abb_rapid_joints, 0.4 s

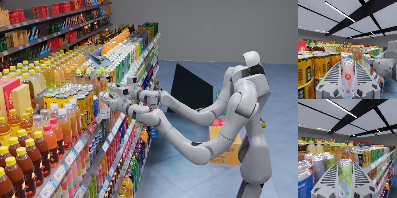R joints -46 15 -19 -100 -6 -37 -54, 615 -216 136, 83 -55 -1, -55 -83 0, 53. L joints 47 8 8 -109 -14 39 -27, 598 -17 142, 76 -65 1, -65 -76 0, 53. Base. Camera 54 1575 733, 17 -92 -34, -98 -18 0
T_ROB_R: MoveAbsJ [-46.2,14.8,-19.3,-99.6,-5.7,-37.3,-53.8], vmax, fine, tool0;
T_ROB_R: g_MoveTo 53.4;
T_ROB_L: MoveAbsJ [47.2,8.2,8.1,-108.9,-14.0,39.4,-27.2], vmax, fine, tool0;
T_ROB_L: g_MoveTo 53.2;
Set_base [0.0,0.0,0.0];

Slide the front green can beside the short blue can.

T_ROB_R: MoveAbsJ [-48.0,13.2,-18.2,-103.9,-5.7,-39.2,-51.9], vmax, fine, tool0;
T_ROB_R: g_MoveTo 45.3;
T_ROB_L: MoveAbsJ [46.6,6.2,10.6,-108.0,-12.9,39.4,-25.1], vmax, fine, tool0;
T_ROB_L: g_MoveTo 45.7;
Set_base [0.0,-0.1,0.0];
